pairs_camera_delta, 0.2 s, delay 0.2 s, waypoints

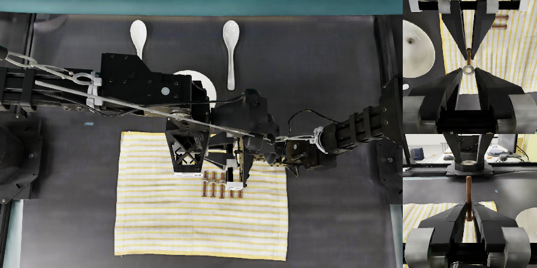R -11 34 721, -100 -2 -2, 1 -96 28, 4. L -17 15 657, 5 28 96, -1 96 -28, 14. Camera 797, -1 -27 -96

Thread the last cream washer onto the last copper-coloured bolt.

R: position x=+0 y=+0 z=-1 rotation rx=-0.6 ry=+0.2 rz=-0.1 grip=-4 | L: position x=-2 y=+3 z=+11 rotation rx=+0.1 ry=-1.6 rz=+1.0 grip=-14
